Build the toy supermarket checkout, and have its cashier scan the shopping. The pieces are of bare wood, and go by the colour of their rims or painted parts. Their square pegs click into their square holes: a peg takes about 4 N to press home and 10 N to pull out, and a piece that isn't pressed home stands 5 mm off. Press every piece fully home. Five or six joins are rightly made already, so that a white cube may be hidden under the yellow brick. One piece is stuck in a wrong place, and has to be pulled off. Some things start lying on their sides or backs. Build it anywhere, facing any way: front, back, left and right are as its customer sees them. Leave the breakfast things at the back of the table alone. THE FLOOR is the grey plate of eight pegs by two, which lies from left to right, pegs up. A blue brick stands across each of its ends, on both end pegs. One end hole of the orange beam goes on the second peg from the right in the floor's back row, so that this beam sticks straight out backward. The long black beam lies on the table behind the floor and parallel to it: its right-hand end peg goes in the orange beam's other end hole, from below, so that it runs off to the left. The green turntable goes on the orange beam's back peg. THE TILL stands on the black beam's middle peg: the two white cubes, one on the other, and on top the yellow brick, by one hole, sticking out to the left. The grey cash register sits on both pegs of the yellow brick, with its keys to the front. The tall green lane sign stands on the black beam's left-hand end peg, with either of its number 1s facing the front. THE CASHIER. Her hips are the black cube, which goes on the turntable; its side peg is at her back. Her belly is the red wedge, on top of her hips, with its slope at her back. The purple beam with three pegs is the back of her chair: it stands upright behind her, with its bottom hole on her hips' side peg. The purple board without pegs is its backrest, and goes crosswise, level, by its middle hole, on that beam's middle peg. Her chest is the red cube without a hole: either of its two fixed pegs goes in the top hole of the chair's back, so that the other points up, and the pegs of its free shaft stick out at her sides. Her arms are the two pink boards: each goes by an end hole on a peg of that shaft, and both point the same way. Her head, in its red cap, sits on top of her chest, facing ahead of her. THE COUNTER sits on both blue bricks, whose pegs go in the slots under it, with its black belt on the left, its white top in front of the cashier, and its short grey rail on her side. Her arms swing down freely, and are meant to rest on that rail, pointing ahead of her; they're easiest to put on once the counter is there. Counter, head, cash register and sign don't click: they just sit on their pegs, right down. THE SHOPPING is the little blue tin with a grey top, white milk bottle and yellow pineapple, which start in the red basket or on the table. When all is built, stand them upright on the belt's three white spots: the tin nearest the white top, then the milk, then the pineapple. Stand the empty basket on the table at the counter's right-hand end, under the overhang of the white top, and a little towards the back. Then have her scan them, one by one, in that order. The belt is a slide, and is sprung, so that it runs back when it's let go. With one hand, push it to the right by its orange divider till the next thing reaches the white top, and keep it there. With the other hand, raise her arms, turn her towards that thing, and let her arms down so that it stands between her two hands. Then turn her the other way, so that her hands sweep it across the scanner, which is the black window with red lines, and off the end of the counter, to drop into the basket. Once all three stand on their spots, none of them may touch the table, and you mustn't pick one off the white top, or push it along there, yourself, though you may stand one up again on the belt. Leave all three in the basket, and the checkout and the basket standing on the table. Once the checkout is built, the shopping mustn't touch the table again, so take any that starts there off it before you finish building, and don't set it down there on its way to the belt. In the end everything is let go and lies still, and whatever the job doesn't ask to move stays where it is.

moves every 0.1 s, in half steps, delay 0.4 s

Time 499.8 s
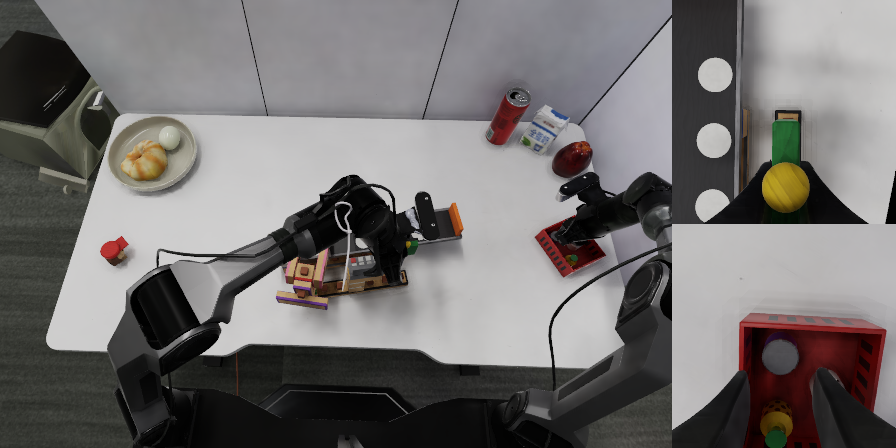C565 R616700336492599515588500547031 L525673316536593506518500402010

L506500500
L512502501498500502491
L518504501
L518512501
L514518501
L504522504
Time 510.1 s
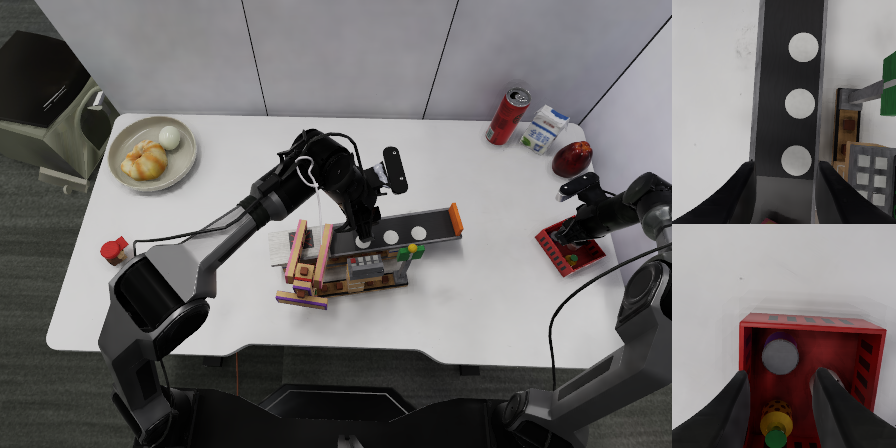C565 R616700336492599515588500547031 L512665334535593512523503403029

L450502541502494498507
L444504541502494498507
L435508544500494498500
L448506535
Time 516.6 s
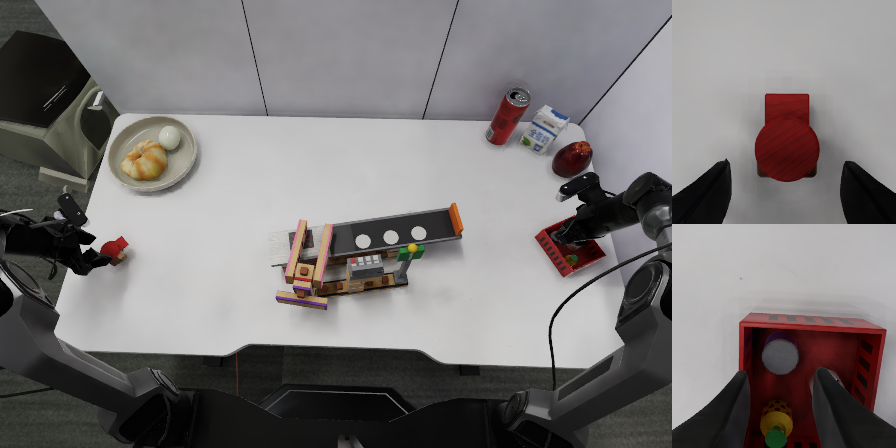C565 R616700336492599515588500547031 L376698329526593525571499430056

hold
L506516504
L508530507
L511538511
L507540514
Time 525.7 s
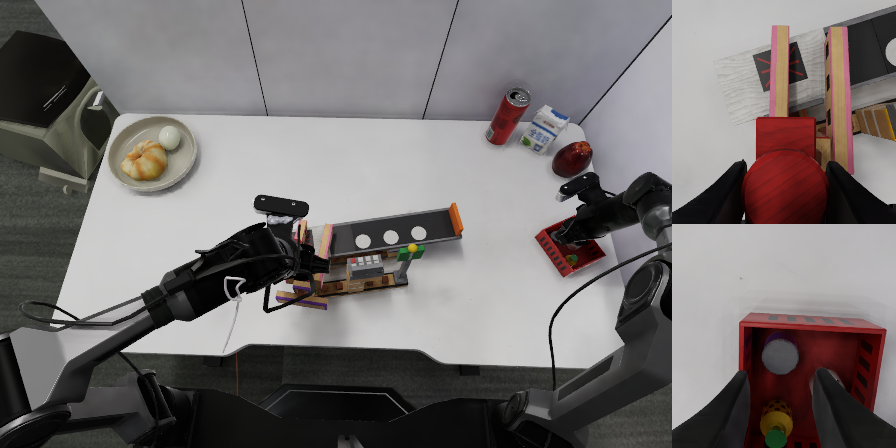C565 R616700336492599515588500547031 L480663311505593535599500487039

L514520499
L510518499
L508518500
L506516498
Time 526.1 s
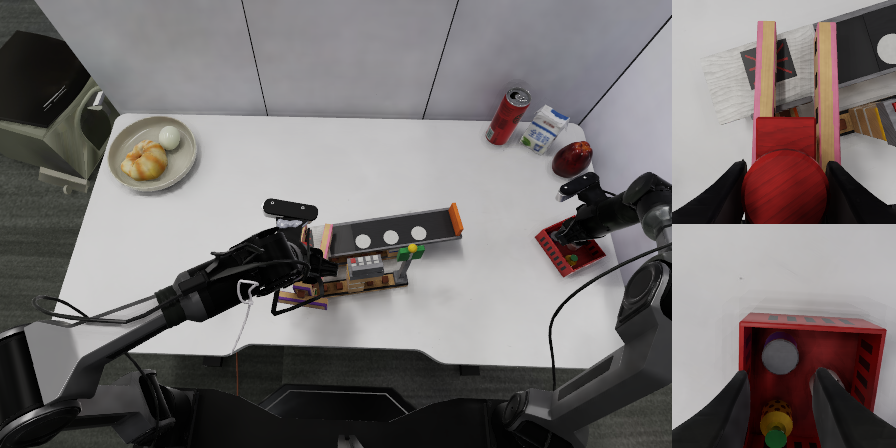C565 R616700336492599515588500547031 L482665311505594535599500487039

L506514498
L504514498
L504514498
L504512498
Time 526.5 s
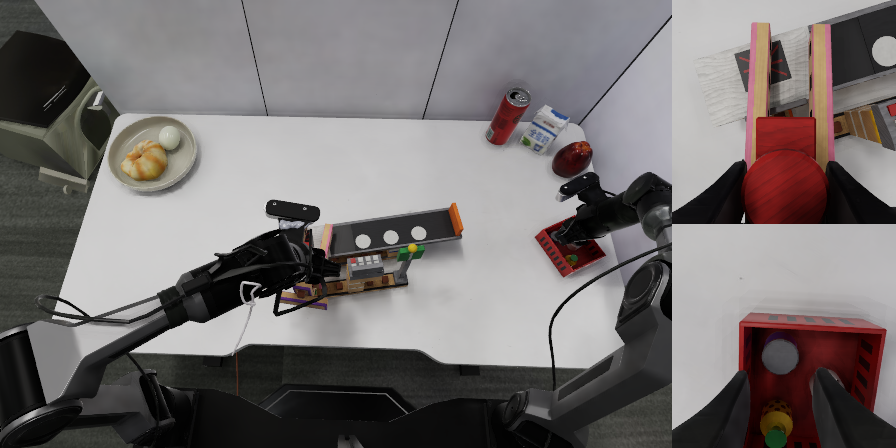C565 R616700336492599515588500547031 L483666311506593536599499487039

L504508500
hold
hold
hold
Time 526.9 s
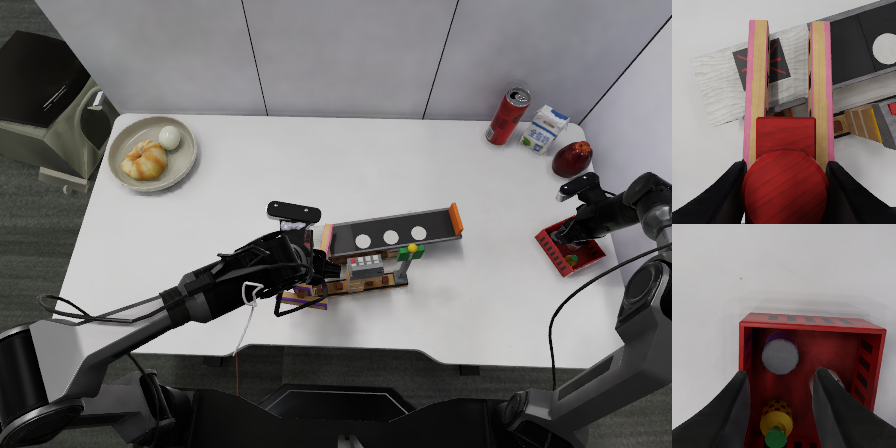C565 R616700336492599515588500547031 L484667311505593535599499486039

hold
L498500500498500500490
hold
L498504500
L496506500496498502490
L498508500
L498510500
L498508498
L498508498
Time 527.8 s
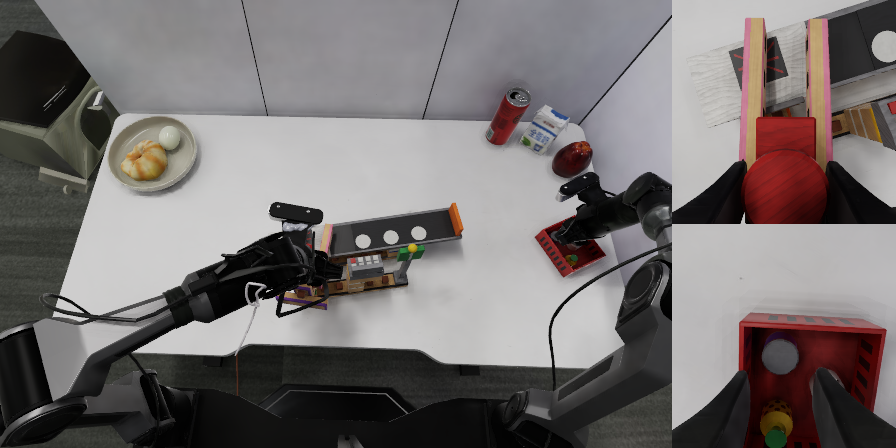C565 R616700336492599515588500547031 L484668311505593535599500486039

L498508498
L496506498
L496506498
L494506498
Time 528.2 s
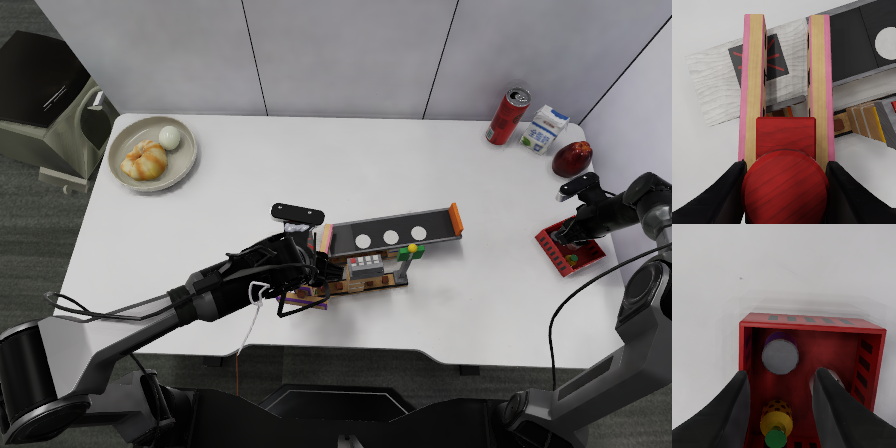C565 R616700336492599515588500547031 L484669311504594534599501486039

L494504498
L496504498
L498502498
hold
hold
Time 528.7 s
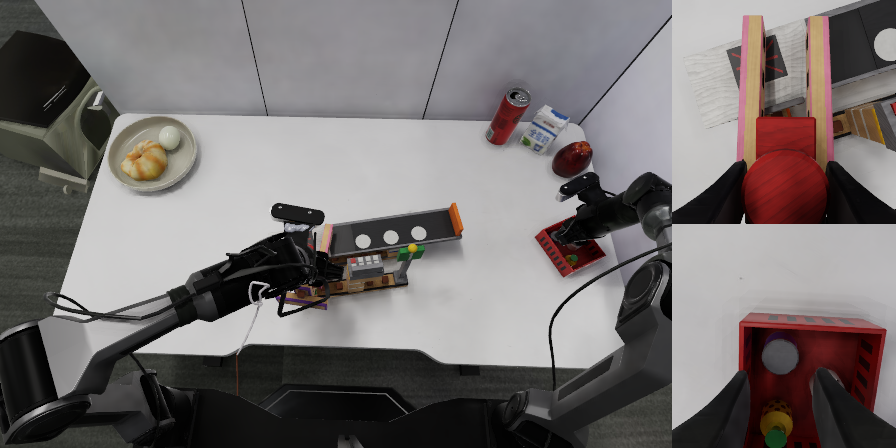C565 R616700336492599515588500547031 L484669311505594535599500485039

L498506498
L498510498
L498514498
L500514498
L502510498
L500506500
L498506498
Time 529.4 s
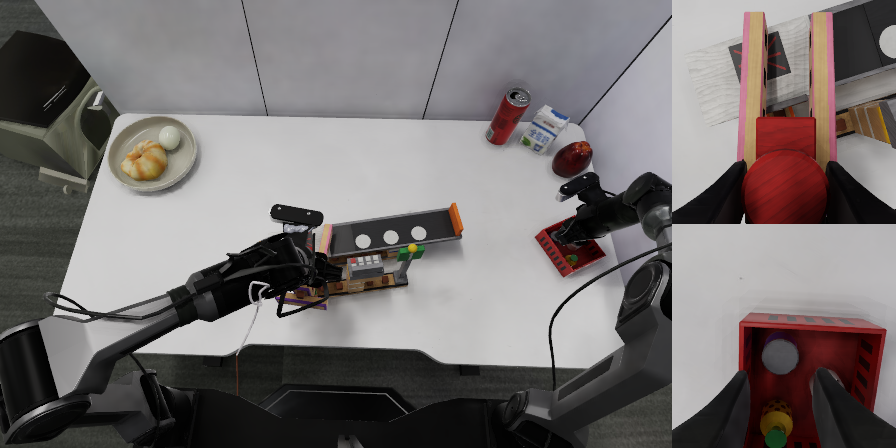C565 R616700336492599515588500547031 L484670311504594534599501486039

L498506498
L498502500
L500500500500500500490
hold
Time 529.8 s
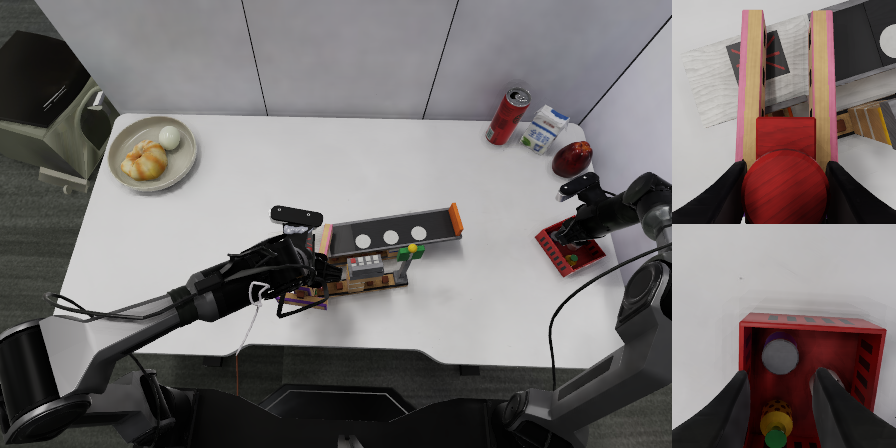C565 R616700336492599515588500547031 L484671311505594534599500486039

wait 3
L500500500500500500515
L500500502500500500515
L500500502500500500512
L500496502
L502496502
L502496500
R500496498 L502484494
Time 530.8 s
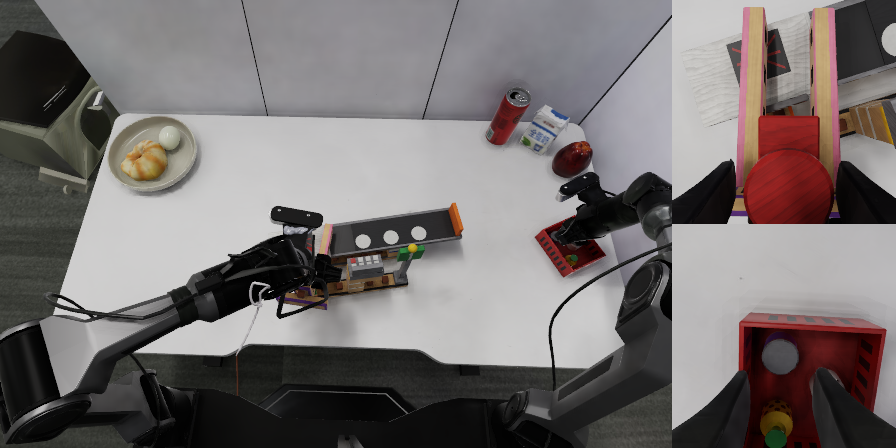C565 R616700336492599515588500547031 L484671311505594534599500486052

R500490498500498500500 L501472490
R500490498 L501448482
R500492498 L498428474
R502492498 L476426471503506490500
R502492500 L452434473505510482500
R502492500 L436442476507512478500
R500492500 L428454472511514477493
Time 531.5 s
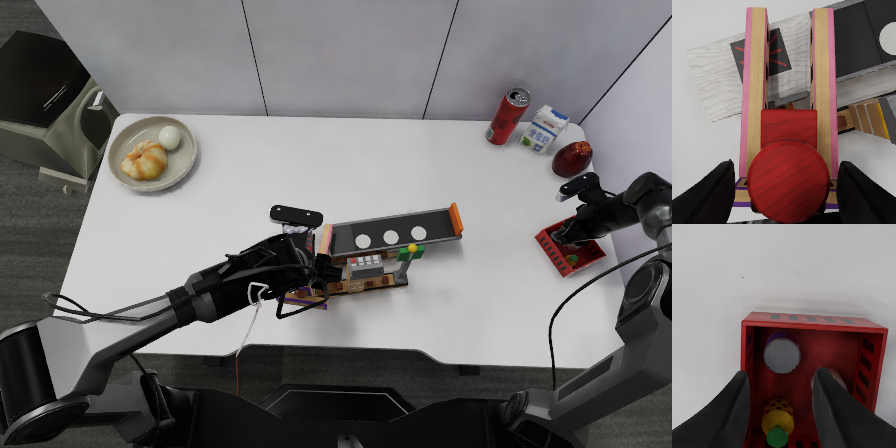C565 R616700336492599514588501547031 L483668309504594534599501486052

R500494500 L432460468515514475493
R500494500 L438462468517516475500
L440468464521516475500
L439474460524516474500
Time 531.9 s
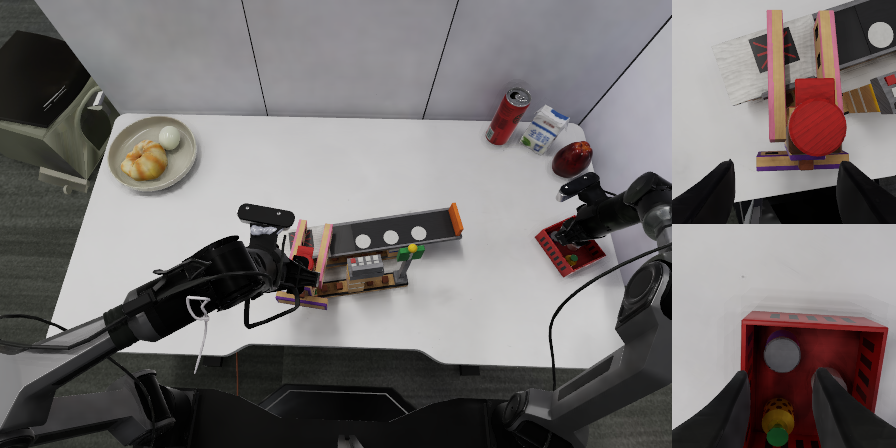C565 R616700336492599514588501547031 L475657305514593535598492482051

L454482467521514479500
L462486470523512481494
L468488470523512481494
L470492472523510483500
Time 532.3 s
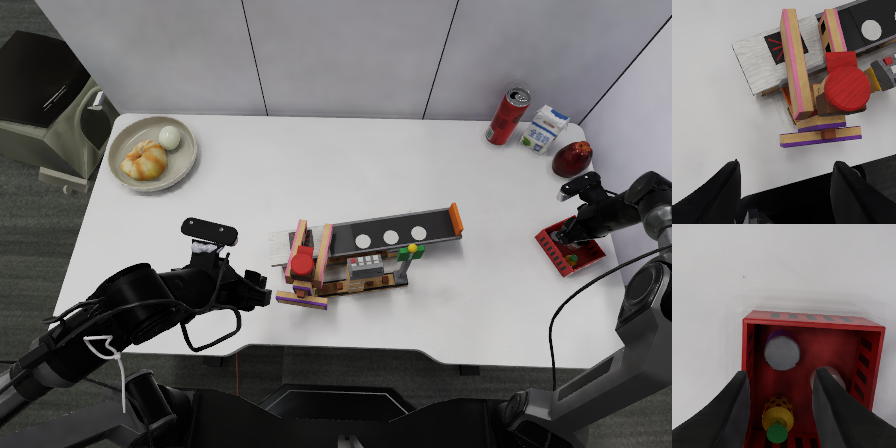C565 R616699336492599514588500548031 L464652299527588540595483475046

L479490479519508485500
L485492483519506487500
L489494487519506489500
L491496489517506491500
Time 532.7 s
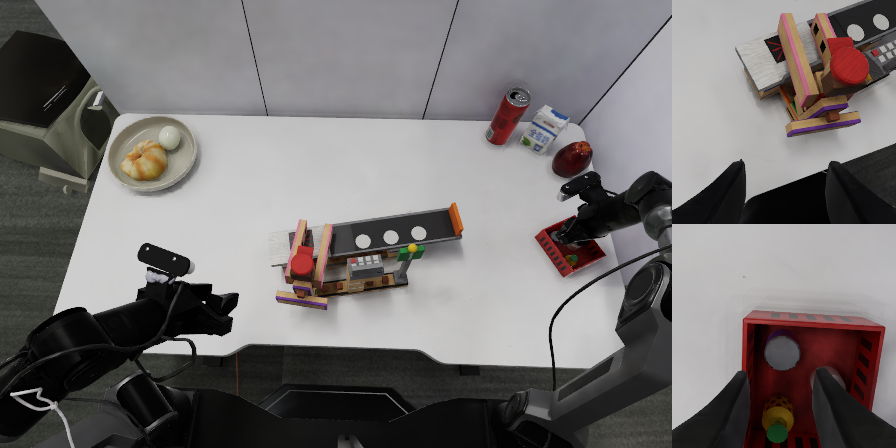C565 R616699336492599514588500548031 L455650292540578548590475465041

L493494490515506491500
L493494490515506491500
L491494491518504493500
L492494493518504493500
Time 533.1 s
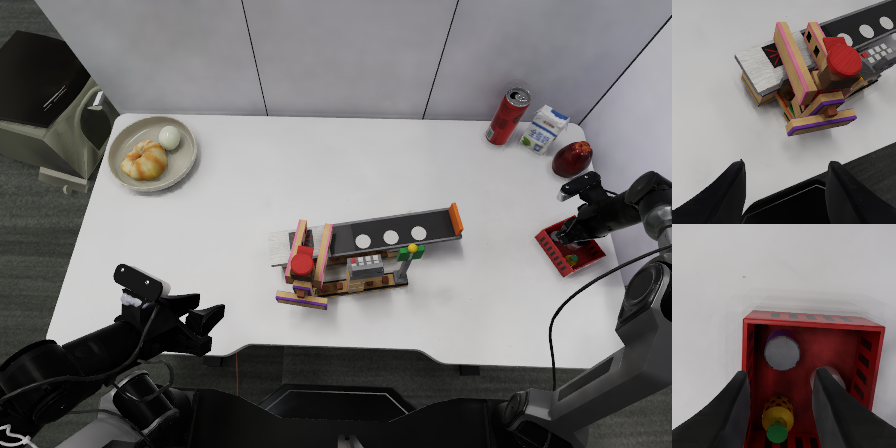C565 R616699336492599514588500548031 L451650288546571554588473461041

L496492496514502495500
L502492498508502496500
L504492502506502496500
L504492502506502496500
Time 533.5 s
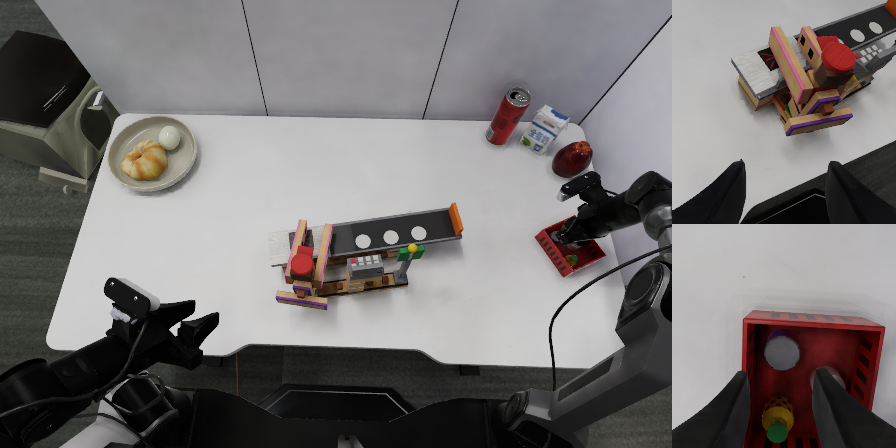C565 R616699336492599514588500548031 L449651286549566557586473457041

L502492502506502496500
L502492504506500498500
L500492504
L500496504
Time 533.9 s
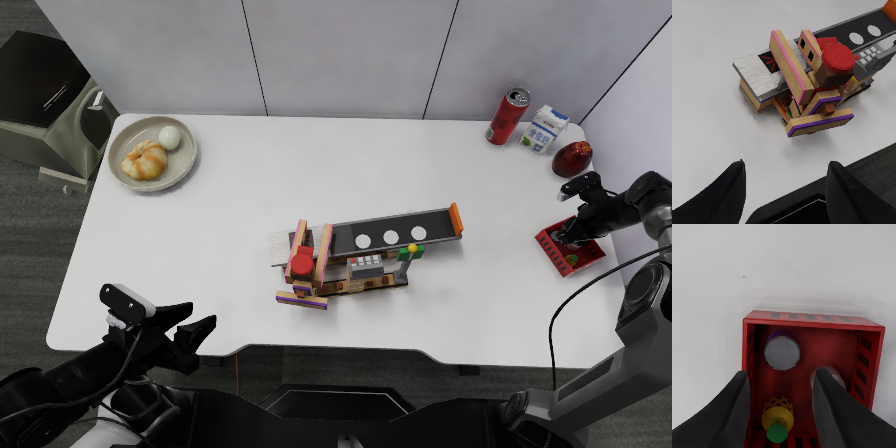C565 R616699336492599514588500548031 L449651285550564558586473456041

L502498500
hold
hold
hold
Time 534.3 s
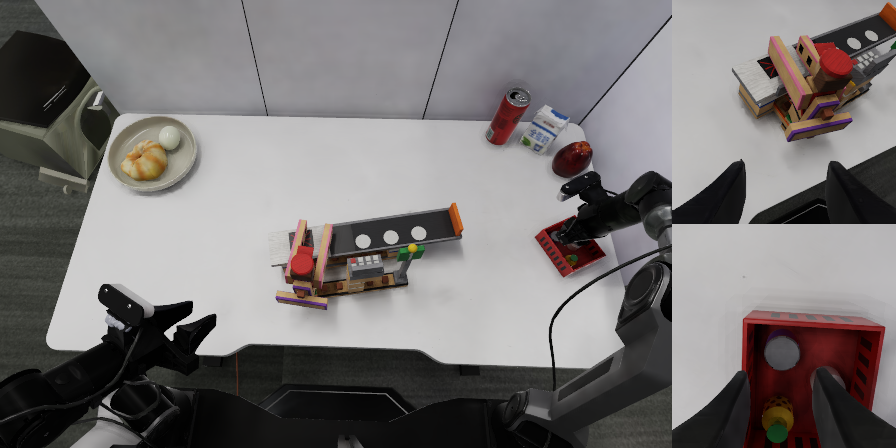C565 R616699336492599514588500548031 L449650286551563559585473455041

R496522504
R493542508
R498526504
R506504498
R500508498
R496520502
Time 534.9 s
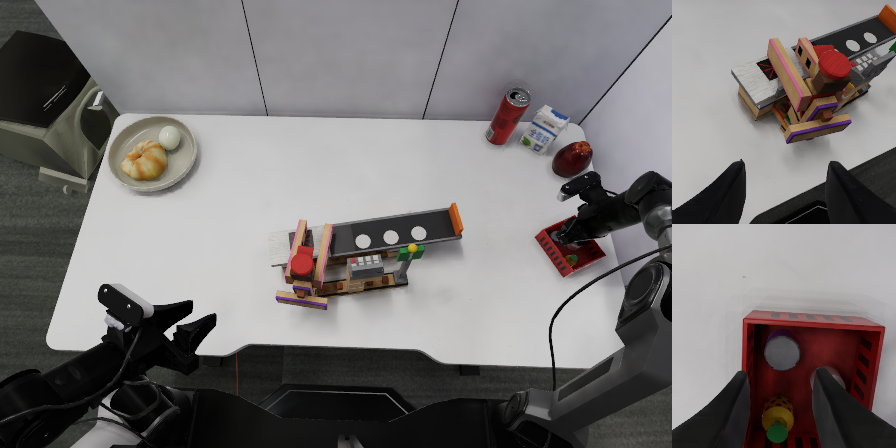C565 R616700336492599515588500547031 L449650286551562560585473455041

R494526504
R492530502
R490526501
R488522499
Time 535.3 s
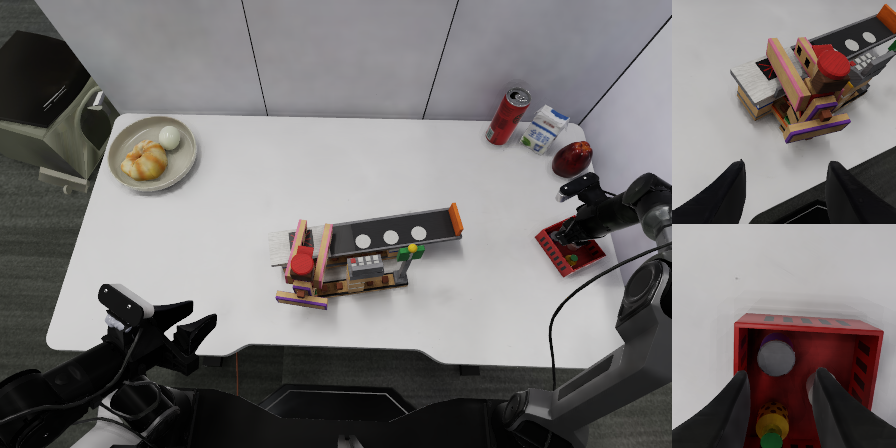C565 R617701337492599515588500547031 L449650286551562559585473455041

R488518499
R488518499
R488524501
R488530501
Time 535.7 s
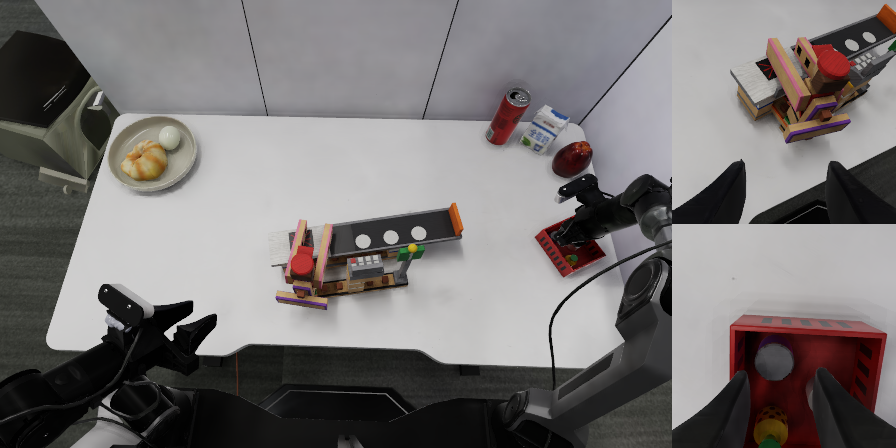C565 R617703337492599515588500547031 L449650286551562559585473455041

R488534501
R488534501
R488528501
R488528503
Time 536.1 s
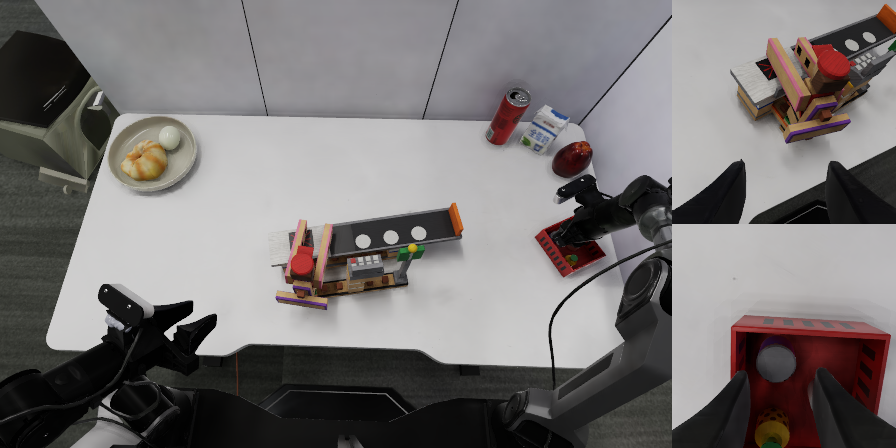C565 R617703337493599515588500547031 L449650286551562559585473455041

R488530503
R488528501
R488522501
R488520501
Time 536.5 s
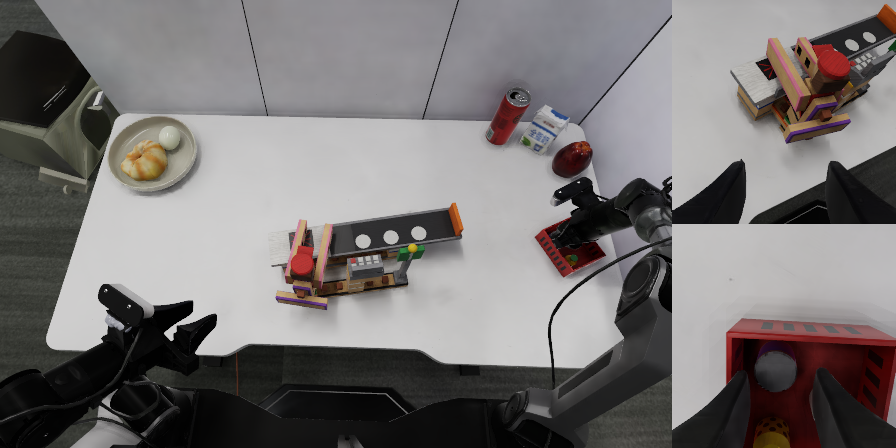C565 R617706337493599515588499547031 L449650286551562559585473455041

R488520499
R488520499498500504469
R488520499498500504469
R490518499498500502479
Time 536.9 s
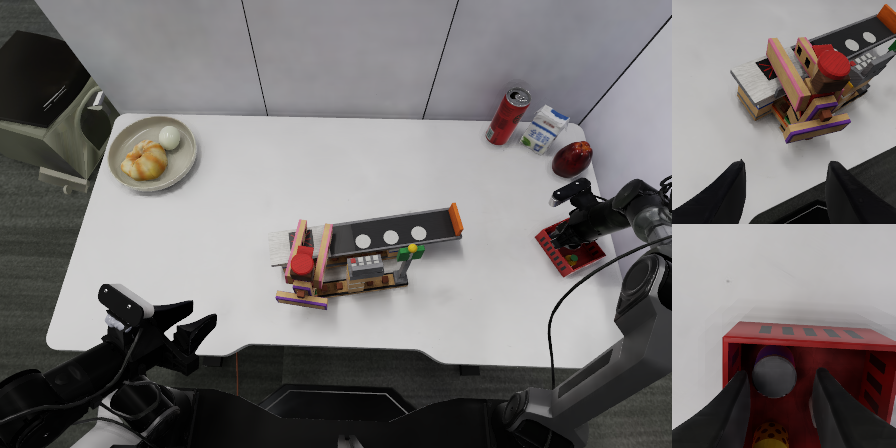C565 R617707337493599515588499547031 L449650286551562559585473455041

R492522494496500502493
R496520492
R496518494
R496518494
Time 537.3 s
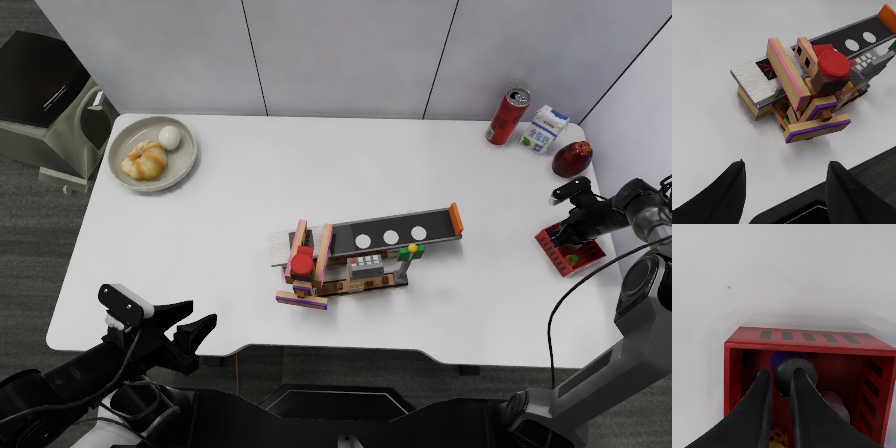C565 R616707338493598516588499547004 L449650286551562559585473455041

R496518494
R496518494
R496518494
R496518494
R496518494
R496518494
R496518494
R496518492
R496518494
R496518494
R496518494
R496518494
R496518494
R496518494496500502530
R496518494496500502530
R498518492496500502520
R500516492
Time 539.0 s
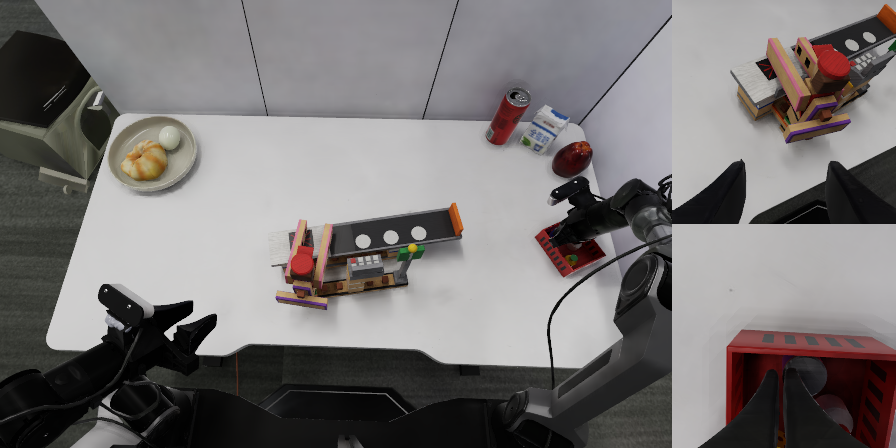C565 R616707338493598516588499547000 L449650286551562559585473455041

R500516492
R498516492
R498516492
R501502488
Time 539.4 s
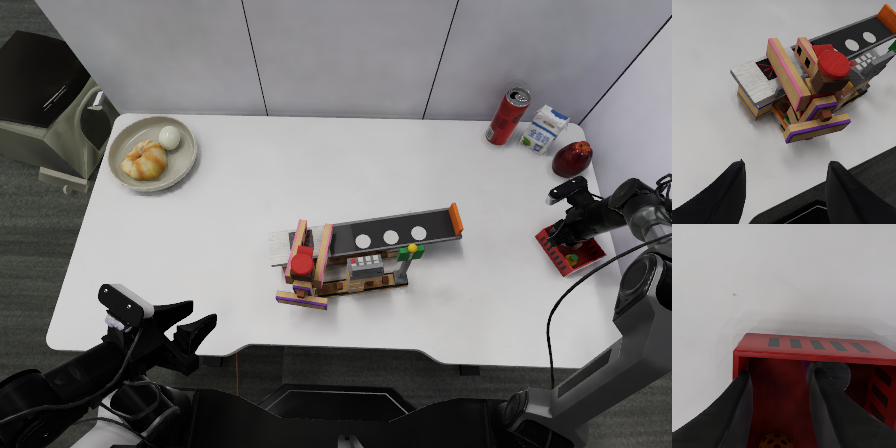C565 R615707339492598516588499548028 L449650286551562559585473455040

R505486486496502502500
R507460482
R509436477
R509440481
R510450493
R510464501
R512470501
R510476503
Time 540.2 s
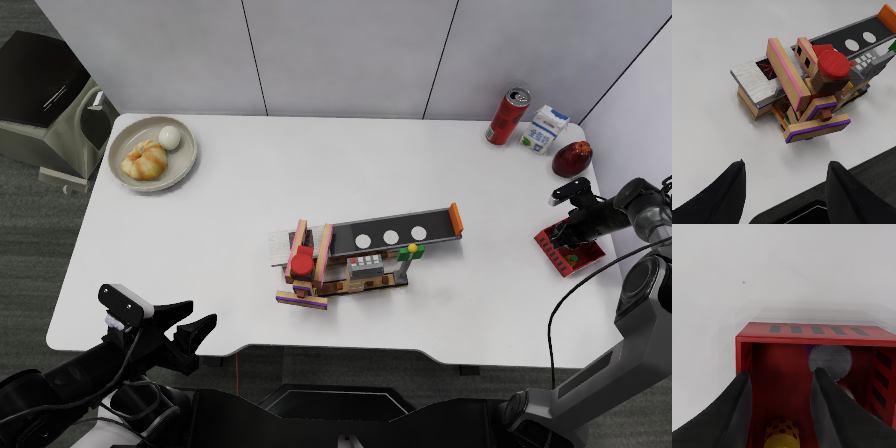C565 R615704336490599514588502548029 L449650286551562559585473455040

R506486502
R502494500
hold
hold
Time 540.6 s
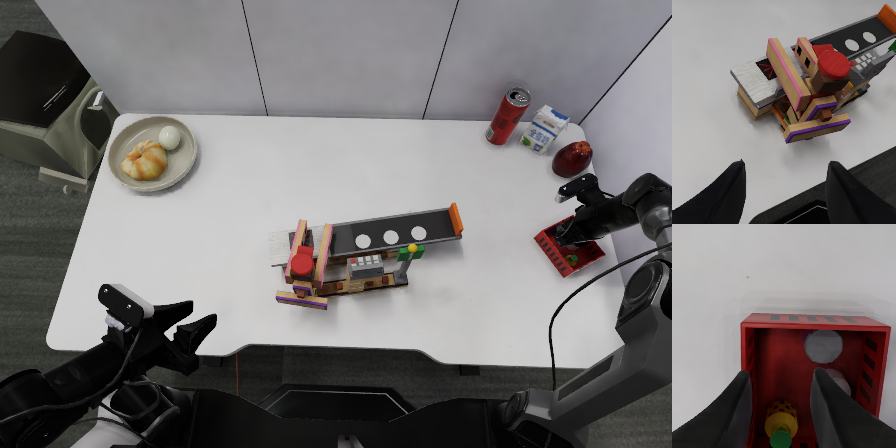C565 R616701336491599514588502548029 L449650286551562559585473455040

hold
hold
R517506515502506500500
R534512526502512502500
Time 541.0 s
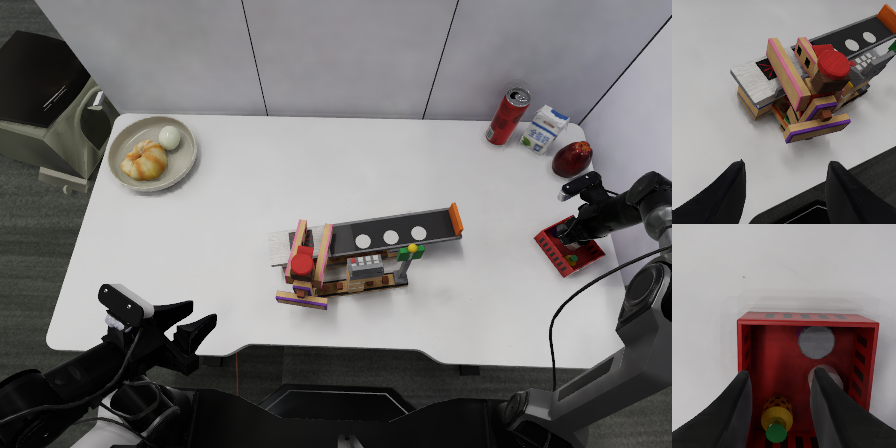C565 R616699336491599515588501547029 L449650286551562559585473455040

R532514524502510502500
R515514511500506504500
R502512504
R494524506
R491536509
R491540511
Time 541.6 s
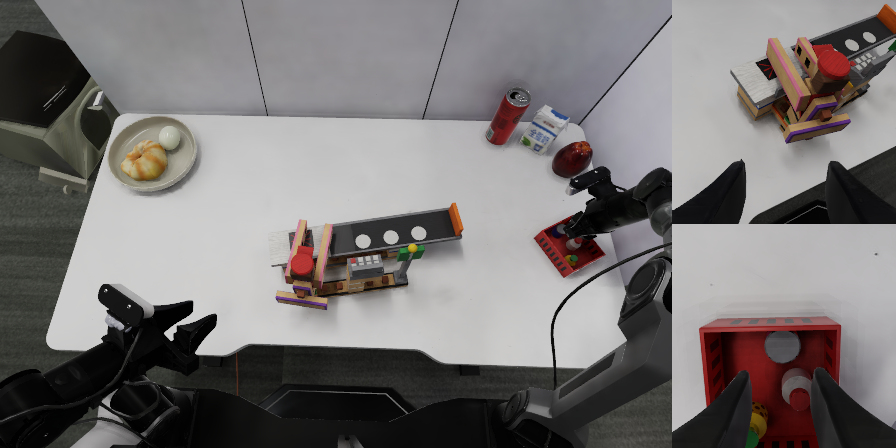C565 R621699339493598517590499543029 L449650286551562559585473455040

R489540511
R489538509
R486536507
R486534507
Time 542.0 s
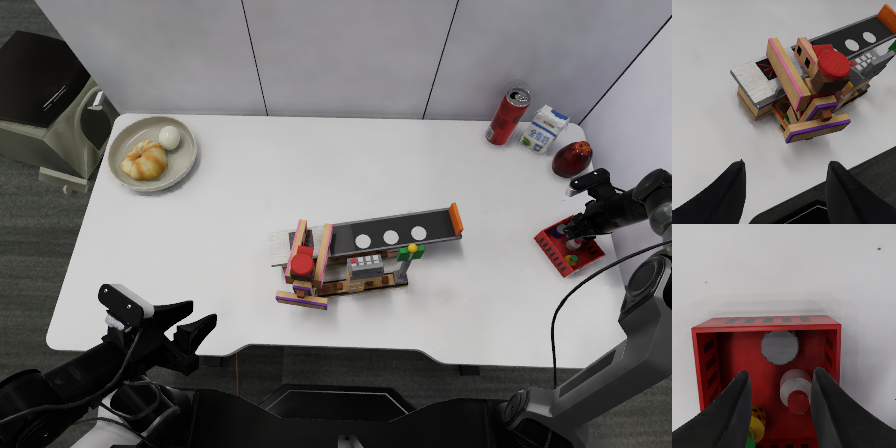C565 R621701339492598516590500543029 L449650286551562559585473455040

R486530507
R486530507
R484530507
R484528507
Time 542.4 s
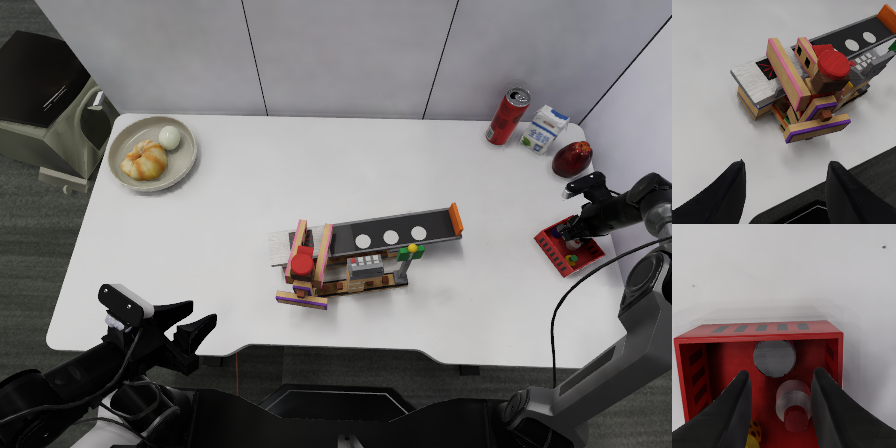C565 R622705340492598516591500542029 L449650286551562559585473455040

R484526505
R486524505
R486524505
R484526503
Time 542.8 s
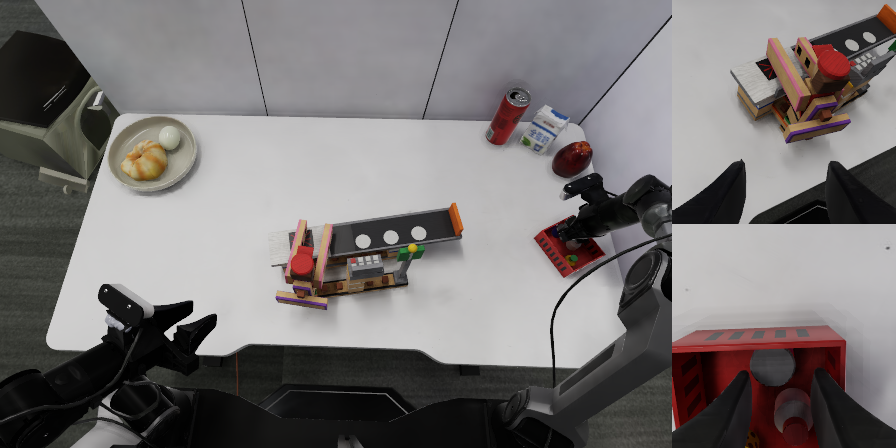C565 R622707340493598516591500542029 L449650286551562559585473455040

R484524503
R486524503
R488522501
R494512498
R500496500
R502492502
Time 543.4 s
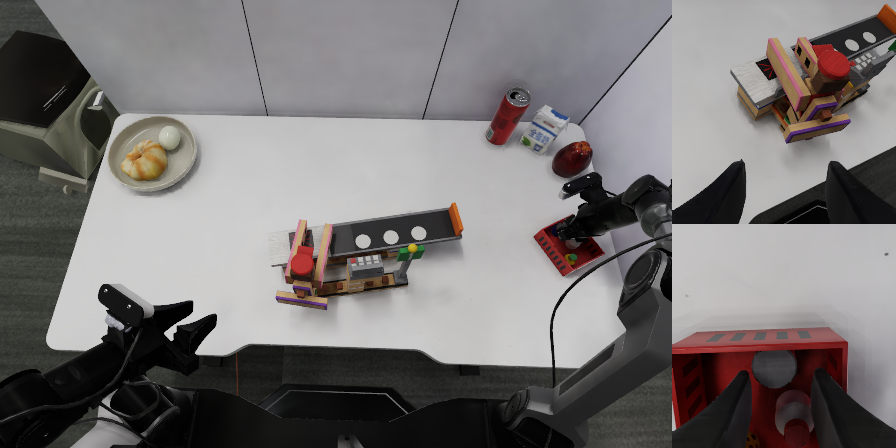C565 R621708341492598517591500542029 L449650286551562559585473455040

R502492502
R502492502
R502492502
R502492502
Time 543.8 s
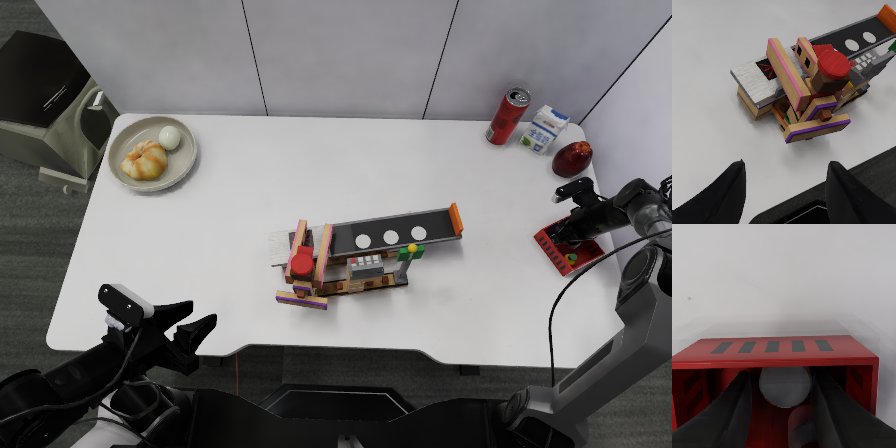C565 R619711341491598515591502542029 L449650286551562559585473455040

R502494500
hold
hold
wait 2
R498500504
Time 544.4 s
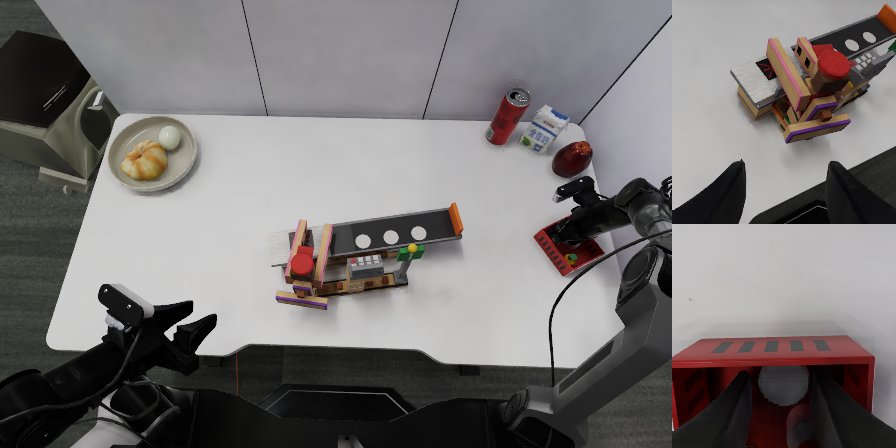C565 R620711341491598516591502542029 L449650286551562559585473455040

R498498508
R500498508
R500500506
R500502504500500500471
R498502504500500500471
R498502504498500500478
R500502502500500500478
R500504500498500500478
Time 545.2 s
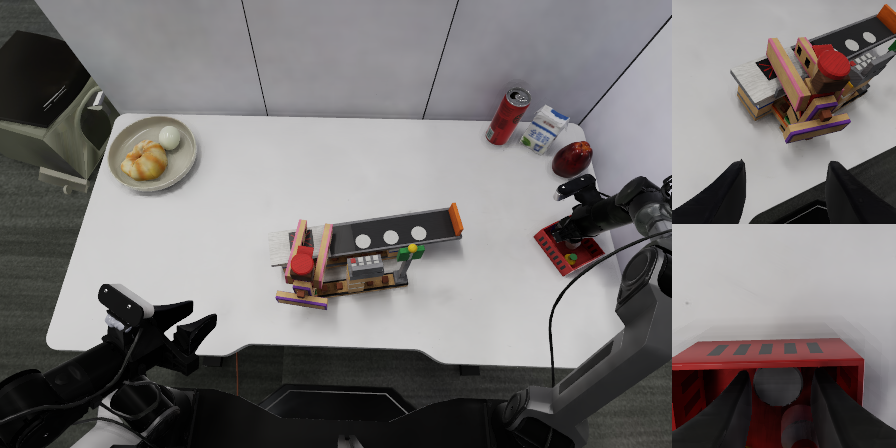C565 R620710342492598517591501542026 L449650286551562559585473455040

R500504500
hold
hold
hold
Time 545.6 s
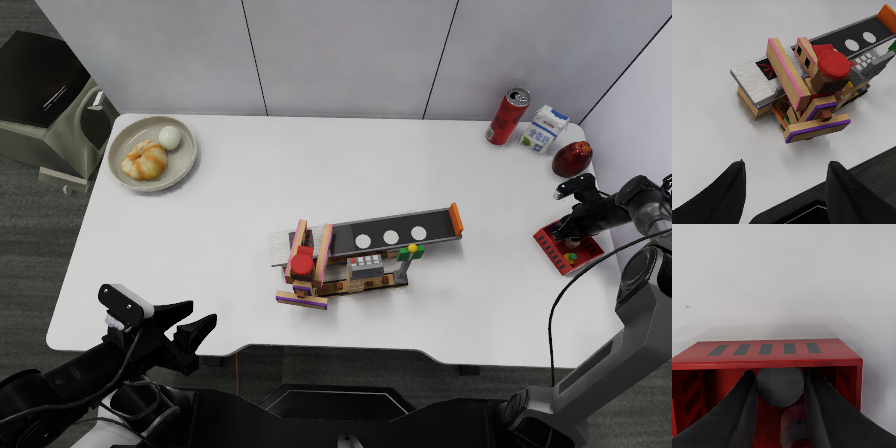C565 R620710342492598517590500543023 L449650286551562559585473455040

hold
R500478498
R500456498
R496444492502500498490
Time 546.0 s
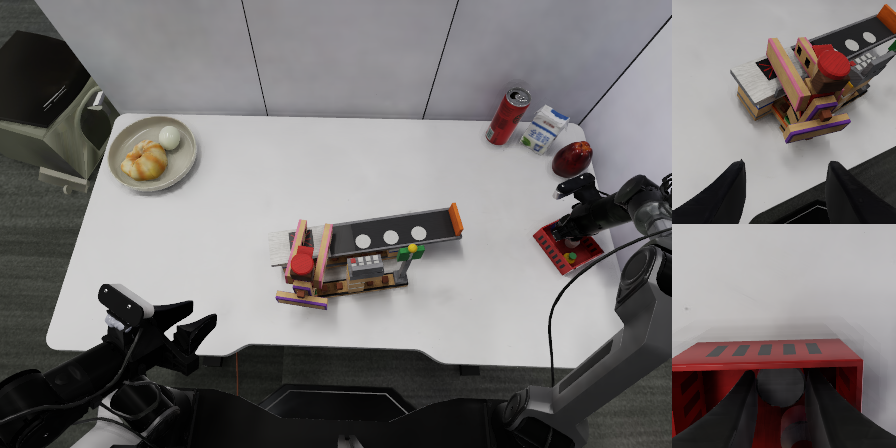C565 R620710342491598517591501542023 L449650286551562559585473455040

R495436488506500496490
R491438485508498496490
R485446479506498498490
R470432472506498498490
R458416466508498496490
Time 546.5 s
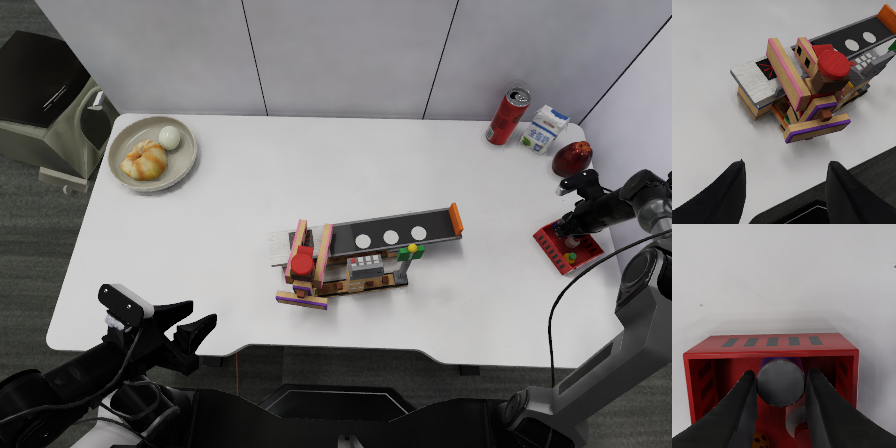C565 R619705342491598516591501542023 L449650286551562559585473455040

R440400462512498495490
R425394460514498495490
R411398461514498497490
R404406464514498497490
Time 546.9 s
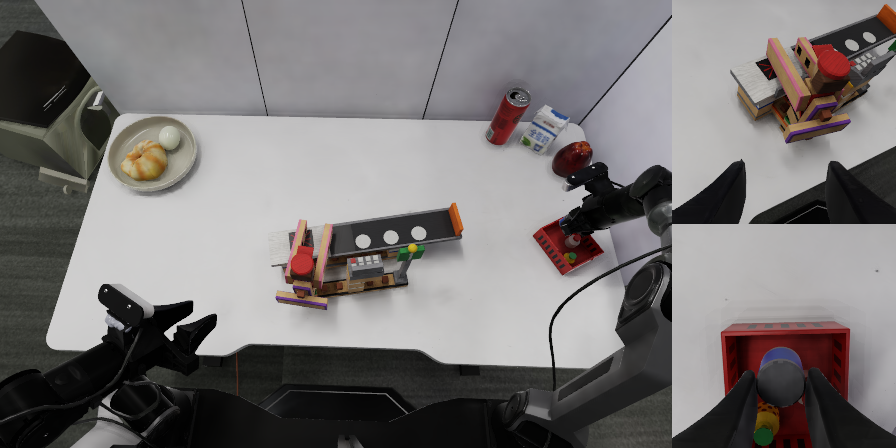C565 R617694340493598521590497543023 L449650286551562559585473455040

R394416466514500499490
R390424469512500501490
R400440474510500503490
R412454477508500506490
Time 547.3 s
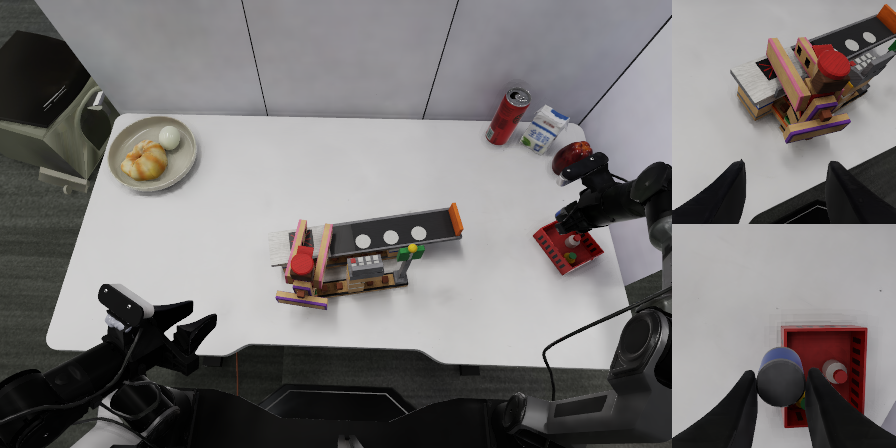C565 R604676335496596529589491545023 L449650286551562559585473455040

R421464481506502506490
R447476485504502504490
R447478485504502504490
R437476488504500506490
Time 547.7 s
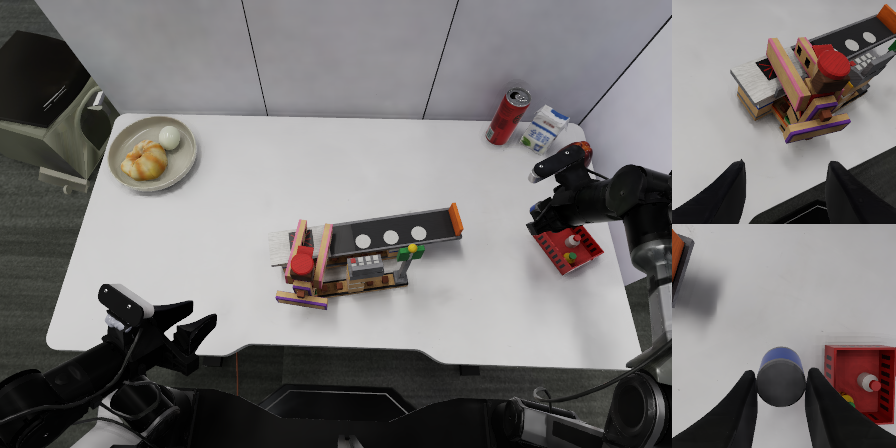C565 R586663331494593535588488545023 L449650286551562559585473455040

R425472487506500508490
R445478489504502506490
R443478491504502506490
R436480494504500506490
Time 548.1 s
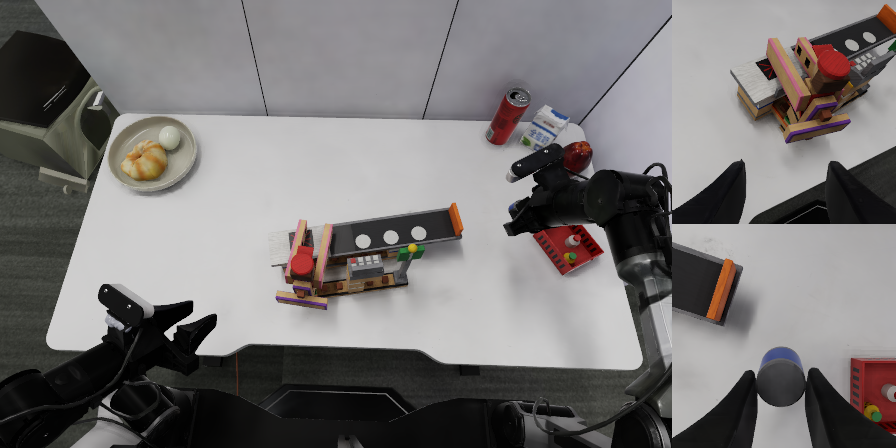C565 R574659329492592537588490546023 L449650286551562559585473455040

R422476495504500508490
R444480495504500508490
R442486498502502508490
R434492498500500506490
